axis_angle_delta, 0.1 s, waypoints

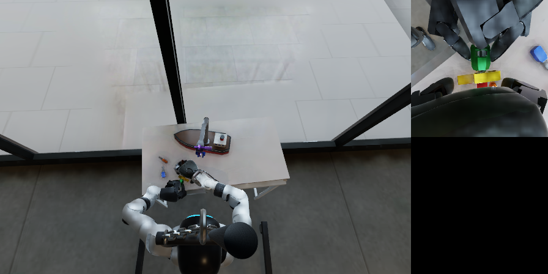R 290 83 42, -21 27 -94, 55 83 12, 66, tips -31 44 134, -31 117 133, -57 44 58. L 256 105 45, 71 -40 -59, -52 -85 -5, 24, tips 23 62 121, 23 89 125, 50 34 46. Camera 26 -8 1100, 42 -2 -91, -2 -100 1

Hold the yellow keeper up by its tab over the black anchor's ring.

right position: -0.6 0.4 0.2; rotation: 0.60 -0.43 0.67 0.5; gripper: 7.0; thumb: 0.0 0.0 0.0; index: 0.0 0.0 0.0
left rotation: 0.02 0.11 0.99 0.5; gripper: 0.0; thumb: 0.0 0.0 0.0; index: 0.0 0.1 0.0
